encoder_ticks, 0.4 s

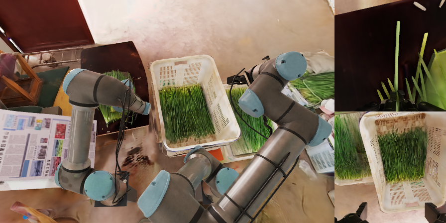R joints 46 -126 110 -94 -69 -41, 377 -326 606, 47 3 -88, -1 100 3, 88. L joints 72 -41 109 -158 -90 -16, 580 227 10, 0 0 -100, 3 100 0, 6. Camera -97 8 1248, 47 -3 -88, -2 -100 2
2569,613,3305,977,1259,1585,88,2867,1581,3290,250,1024,1864,6

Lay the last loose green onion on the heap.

2569,613,3305,977,1259,1585,88,2815,1573,3282,267,1024,1812,6
